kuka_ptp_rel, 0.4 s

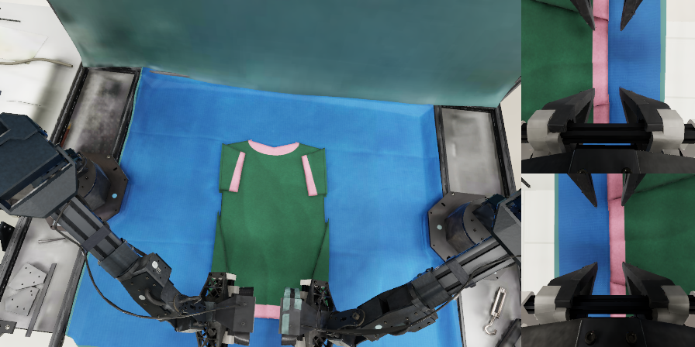R joints 38 20 22 -42 29 70, -235 -53 50, -1 53 -85, 100 2 0, 35. L joints -38 21 20 44 30 -75, -237 49 51, 2 -55 -83, -100 -3 -1, 35. Camera -258 20 852, 40 3 -92, 11 -99 2

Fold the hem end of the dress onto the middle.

R: PTP_REL {A1 0.01, A2 0.12, A3 -0.09, A4 0.03, A5 -0.01, A6 -0.07}
R: GRIP(33.8)
L: PTP_REL {A1 0.00, A2 0.03, A3 0.17, A4 0.19, A5 -0.14, A6 -0.22}
L: GRIP(34.3)
